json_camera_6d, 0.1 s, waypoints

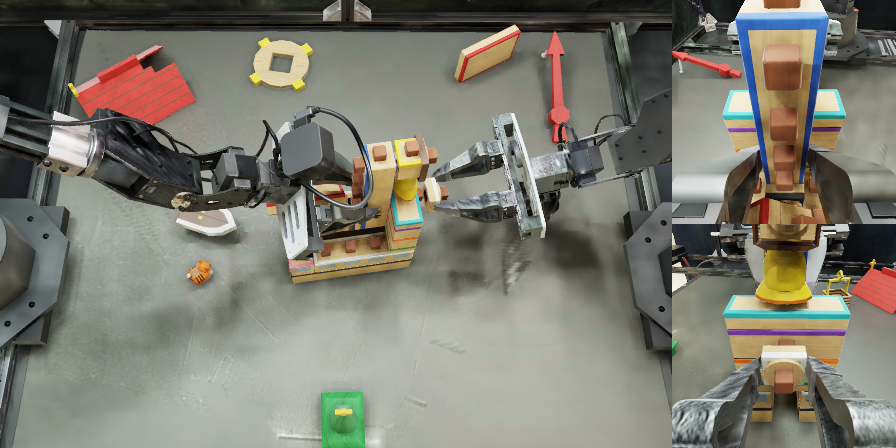R 124 -38 783, -95 23 19, -15 -91 38, 31. L 37 -32 771, 89 5 45, 14 92 -37, 31. Camera 839, 0 -38 -92
{"right": {"position": [0.124, -0.038, 0.783], "rotation": [-0.258, -0.333, -0.907, -0.150, -0.913, 0.378], "gripper": 0.031}, "left": {"position": [0.037, -0.032, 0.771], "rotation": [0.429, -0.395, -0.812, 0.139, 0.917, -0.373], "gripper": 0.031}}

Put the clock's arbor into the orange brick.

{"right": {"position": [0.120, -0.041, 0.781], "rotation": [-0.254, -0.338, -0.907, -0.144, -0.914, 0.380], "gripper": 0.000}, "left": {"position": [0.037, -0.031, 0.771], "rotation": [0.432, -0.395, -0.810, 0.142, 0.917, -0.372], "gripper": 0.000}}
